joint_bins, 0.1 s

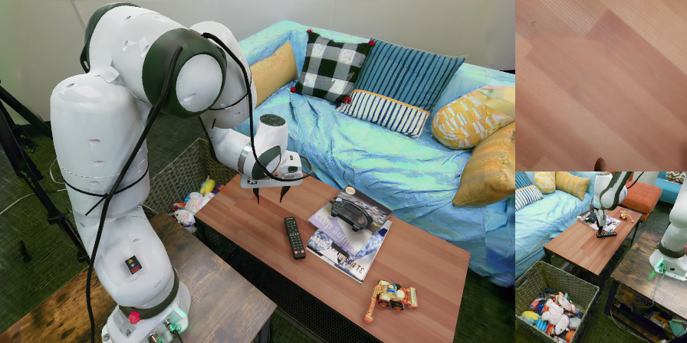R joints -11 12 9 -148 -6 161 5, 439 -18 609, -3 0 -100, 69 -72 -2, 73. Camera -38 -350 1382, 53 43 -73, 63 -78 0

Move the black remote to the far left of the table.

120 129 127 128 131 128 114 215
